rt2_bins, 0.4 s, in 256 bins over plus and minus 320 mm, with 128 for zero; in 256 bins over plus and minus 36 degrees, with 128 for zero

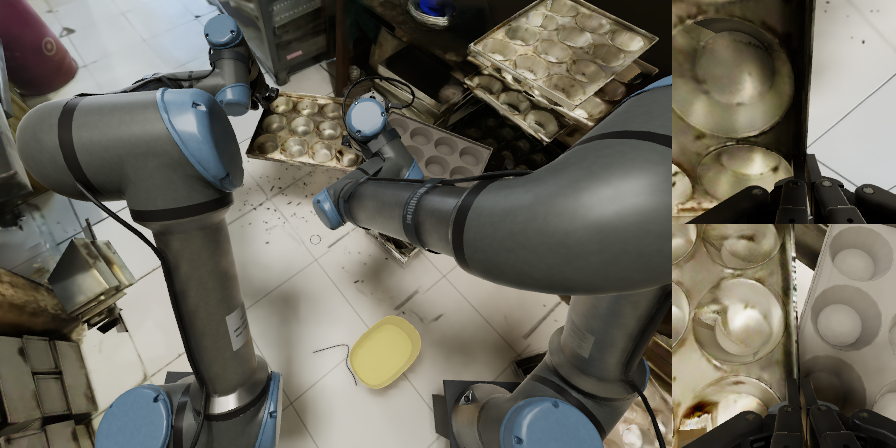R 658 -57 313, 50 -7 -86, -16 -99 -1, 4. L 830 254 312, 33 -4 -94, 16 99 1, 3. Camera 76 1 1007, 44 2 -90, 3 -100 -1

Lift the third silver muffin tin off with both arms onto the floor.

0 131 135 128 129 128 131 255 128 136 128 128 129 131 255
